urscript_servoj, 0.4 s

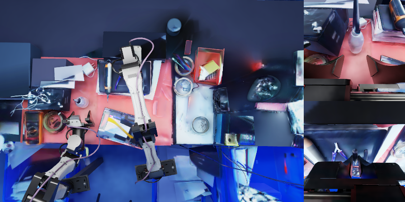R joints 2 139 139 -77 3 14, 486 -209 101, 22 -4 -97, -20 -98 0, 18. L joints -31 97 21 58 -24 -7, 358 91 52, 96 -10 -28, -10 -99 -1, 79. Camera 269 -254 1273, 7 -1 -100, -18 -98 0
servoj([0.0430, 2.4315, 2.4230, -1.3371, 0.0554, 0.2379]) # right
rq_move(204) # right
servoj([-0.5432, 1.6936, 0.3649, 1.0188, -0.4235, -0.1198]) # left
rq_move(24) # left

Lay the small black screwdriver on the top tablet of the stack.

servoj([0.0393, 2.4327, 2.4343, -1.3451, 0.0641, 0.2428]) # right
rq_move(255) # right
rq_move(26) # left
